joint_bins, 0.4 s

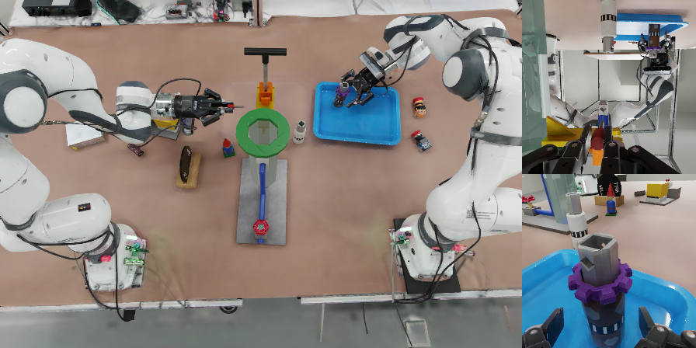R joints -5 48 7 -95 49 101 -142, 540 -311 43, -39 78 -48, 90 44 -2, 78. L joints 13 16 -35 -140 -102 106 -22, 391 112 238, -5 -100 0, 100 -5 0, 14. Camera -194 11 1120, 37 1 -93, -3 -100 -2

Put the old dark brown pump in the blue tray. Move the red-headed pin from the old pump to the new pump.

128 93 120 100 135 148 165 239 128 128 128 128 128 128 128 1
